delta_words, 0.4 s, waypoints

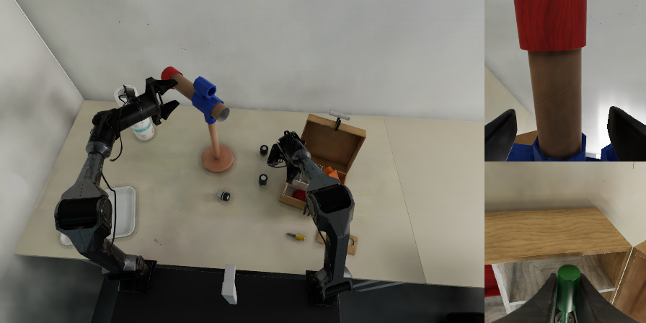R 221 937 486, 32 94 9, 35 -21 91, 15. L -210 656 598, 68 20 70, 12 -98 16, 73. Camera 1021, 1 88 48, 100 -1 0

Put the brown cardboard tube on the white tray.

R left 6 down 4 away 1 tipaway 0 close 15 L right 0 tipaway 0 open 1
